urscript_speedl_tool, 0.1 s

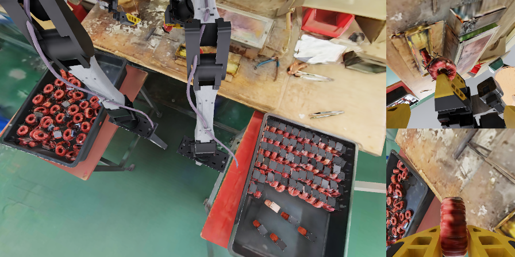R -95 477 560, -66 71 25, 75 59 28, 18. L -203 415 569, 76 61 23, 19 -54 82, 80. Camera 654, -1 96 26, 100 1 0

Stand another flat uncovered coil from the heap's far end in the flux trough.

speedl(in_tool([-0.139, 0.145, -0.167, -0.37, -0.17, -0.88]), a=5) # right
rq_move(255) # right
speedl(in_tool([-0.017, -0.037, -0.077, 0.12, 0.44, 1.49]), a=5) # left
rq_move(37) # left
